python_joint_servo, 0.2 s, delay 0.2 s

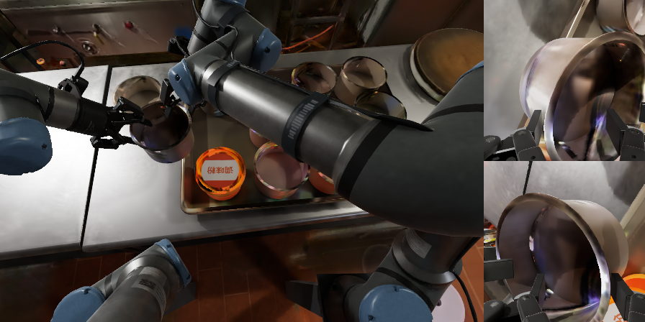R joints -48 -115 -83 -67 126 10, 478 166 241, -35 48 -81, 43 -68 -59, 63. L joints -56 -71 -126 -77 57 0, 420 258 240, 26 -48 -84, 50 -68 54, 62. Camera 78 -4 766, 44 0 -90, -1 -100 0
right.servo_j([-0.833, -2.007, -1.442, -1.175, 2.205, 0.182])
right.gripper.move(0.063)
left.servo_j([-0.970, -1.236, -2.193, -1.352, 1.003, -0.002])
left.gripper.move(0.062)

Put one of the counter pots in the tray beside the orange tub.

right.servo_j([-0.868, -2.017, -1.415, -1.228, 2.206, 0.114])
right.gripper.move(0.061)
left.servo_j([-1.046, -1.261, -2.198, -1.260, 0.987, -0.112])
